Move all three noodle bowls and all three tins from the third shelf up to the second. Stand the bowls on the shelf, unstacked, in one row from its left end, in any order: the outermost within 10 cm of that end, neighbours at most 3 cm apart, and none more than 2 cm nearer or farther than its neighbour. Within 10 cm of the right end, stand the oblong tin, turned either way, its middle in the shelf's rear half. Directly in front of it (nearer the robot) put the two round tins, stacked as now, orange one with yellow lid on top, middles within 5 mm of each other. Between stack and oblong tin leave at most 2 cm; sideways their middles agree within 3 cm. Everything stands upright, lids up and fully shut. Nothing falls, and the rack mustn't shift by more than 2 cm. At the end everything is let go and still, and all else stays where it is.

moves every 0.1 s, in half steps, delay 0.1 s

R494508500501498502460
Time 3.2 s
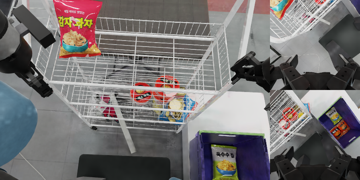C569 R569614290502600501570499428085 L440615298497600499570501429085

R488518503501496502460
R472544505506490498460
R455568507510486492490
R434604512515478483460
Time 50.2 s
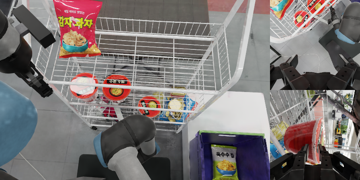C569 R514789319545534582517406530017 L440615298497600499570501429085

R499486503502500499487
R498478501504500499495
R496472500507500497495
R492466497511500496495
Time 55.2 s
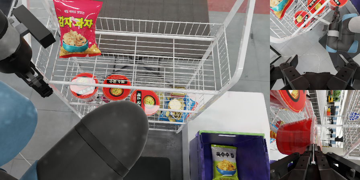C569 R498713308577525559520403515003 L440615298497600499570501429085

R541500553500478500497
R539502549500478500497
R539504549501478497497
R537504548501478497497
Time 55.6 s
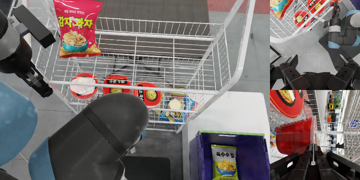C569 R502713315571526565519403517003 L440615298497600499570501429085

R535504549501478497497
R533514545501482497497
R532524543501484497497
R525538531501490497497
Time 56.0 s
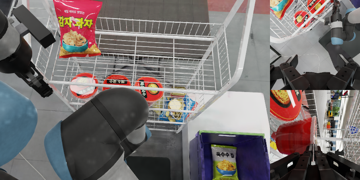C569 R506713321565525572517403518003 L440615298497600499570501429085

R516548517501494497497
R509546505
R501542497
R500530496
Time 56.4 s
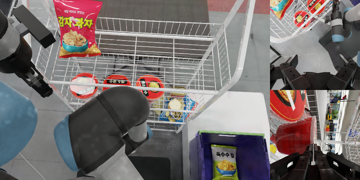C569 R508717324563524574516403518003 L440615298497600499570501429085

R500520496
R501514497
R501510497
R502508499
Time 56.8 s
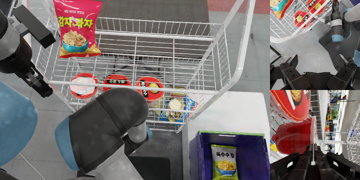C569 R507720323563524574515403518003 L440615298497600499570501429085

R502508499
R502508499
R502508499
R499506496498500501519 L500500500501500497500
R495506493498500501519 L500500500503500492500
R484504481498500501519 L500500500504500494500
R470500469498500501519
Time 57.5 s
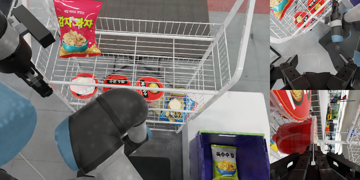C569 R507720323563524574516403518007 L440615298498600499570501429085

R476482458496504501512
R484466450495508504500
R513438441489518511500
R538416433483526516500
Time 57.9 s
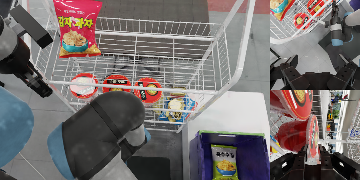C569 R504719318563526573517403519022 L440615299500600500570501429085

R576382422477538524500
R609354411471548531500
R632324415471552535500
R645304420472554537500
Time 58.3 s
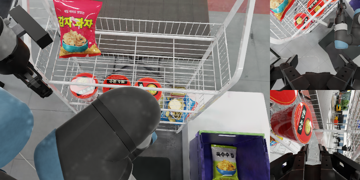C569 R511705311569537562528407525022 L440615298500600501570501429085

R646286439474548536500 L506516500499500498500
R642276456477542535500 L511530500501502497500
R637268471481534533500 L525574498505504491500
R633264481483528533500 L537614496510508487500
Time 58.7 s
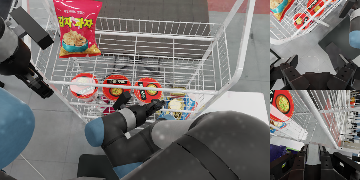C569 R527680304573554542547416527022 L441616298500600501570500429085

R630262486485524532500 L553666494517510482500
R629260489487522531500 L565704491520514479500
R629260489487520531500 L575732489521516478500
R629258489489520530500 L580748485519518477500
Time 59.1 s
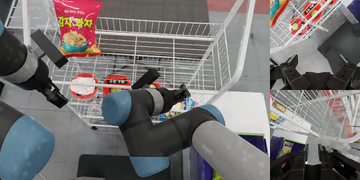C569 R543652303569566530560425527022 L446634298507600506568500426085

R625264488489518530500 L584756488514520481500
R622270487490518530500 L582760490510522487500
R607296487492516527500 L583760503506524493500
R594320488492514523500 L583758514501526497500
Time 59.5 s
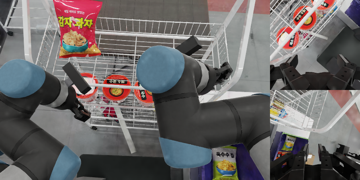C569 R557624303562575522571434525022 L456665298515598512562500421085

R572362490494512517500 L581760515501524497500
R553396494496510512500 L580762515502522495500
R535434495497506510500 L578760496508514488500
R520460496498504505500 L579758477511508480500
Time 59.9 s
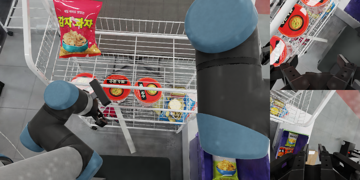C569 R567606302557581517577441523022 L467695301518598512554500416085

R512478497 L598748469513496478500
R506488500 L619740465514488477500
R504494499 L650728459516478476500
R504496499 L671714455518470475500
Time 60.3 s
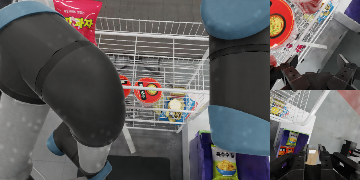C569 R568602301556582516578442523022 L478723300525595516553500415085

L662694463519474473500
L648678472522478469500
L626688497530492458500
L606702518537506448500
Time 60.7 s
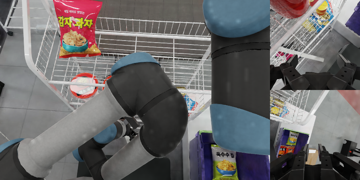C569 R569602301555582515579442523022 L498747296533591527562501422085

L600710533543514440500
L596714541544520437500
L602690549540518443500
L610666555536512451500
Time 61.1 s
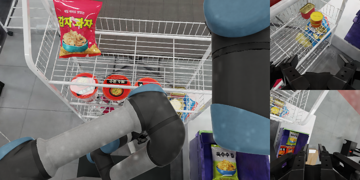C569 R569602301555582515579443523022 L511772300553575539559500419085

L630630577529502460500
L649602597524494469500
L665574621518484475500
L676554638514478481500
